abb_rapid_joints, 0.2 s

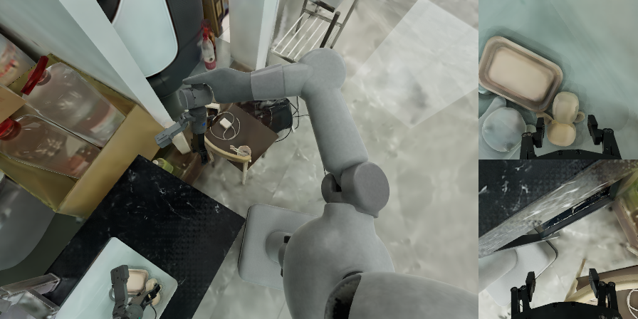R joints 111 60 -125 -78 64 47 60, 459 -290 25, 3 43 -90, 72 -64 -28, 69. L joints -89 38 108 -73 -60 54 -29, 529 228 -85, 18 -11 -98, -77 -63 -7, 57. Camera 251 -78 750, 7 -30 -95, -98 -22 0
T_ROB_R: MoveAbsJ [111.0,60.1,-125.3,-78.1,64.0,46.7,59.5], vmax, fine, tool0;
T_ROB_R: g_MoveTo 69.4;
T_ROB_L: MoveAbsJ [-88.7,38.4,108.2,-72.9,-60.1,53.8,-29.4], vmax, fine, tool0;
T_ROB_L: g_MoveTo 57.2;

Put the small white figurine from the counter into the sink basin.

T_ROB_R: g_MoveTo 70.4;
T_ROB_L: MoveAbsJ [-93.0,40.6,108.1,-76.2,-60.0,56.5,-31.7], vmax, fine, tool0;
T_ROB_L: g_MoveTo 58.3;
